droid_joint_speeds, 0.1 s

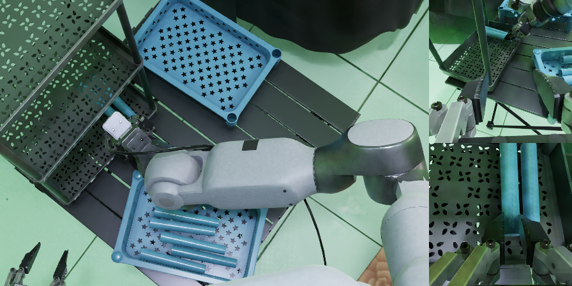R joints -18 79 -66 78 71 -20 45, 480 154 37, 60 29 -75, 58 -80 17, 17. L joints 137 -58 -52 -120 -27 -14 22, 224 290 191, 79 -37 -50, -42 -91 0, 45. Camera 102 25 1334, 22 -4 -97, -19 -98 0

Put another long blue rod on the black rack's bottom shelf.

[-0.01, 0.02, -0.01, -0.03, 0.00, 0.00, 0.00, 1.00, 0.00, 0.00, 0.00, 0.00, 0.00, 0.00, 0.00, 0.55]
